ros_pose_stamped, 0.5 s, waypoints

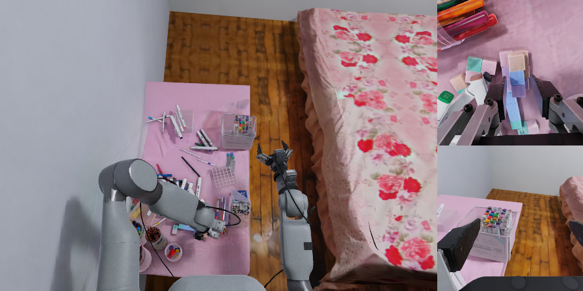R 663 -217 283, 96 14 -26, 15 -99 1, 100. L 333 76 48, 1 8 -100, -95 30 1, 28. Camera 77 -4 1336, 47 0 -88, 1 -100 0
right_pose: {position: {x: 0.6635, y: -0.2173, z: 0.2826}, orientation: {x: -0.790, y: -0.061, z: -0.608, w: 0.042}}
right_gripper: {position: 0.1004}
left_pose: {position: {x: 0.3325, y: 0.0758, z: 0.0475}, orientation: {x: -0.592, y: 0.805, z: 0.028, w: 0.030}}
left_gripper: {position: 0.0282}

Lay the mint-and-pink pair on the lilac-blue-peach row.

left_pose: {position: {x: 0.3288, y: 0.0999, z: 0.0759}, orientation: {x: -0.455, y: 0.889, z: 0.038, w: -0.009}}
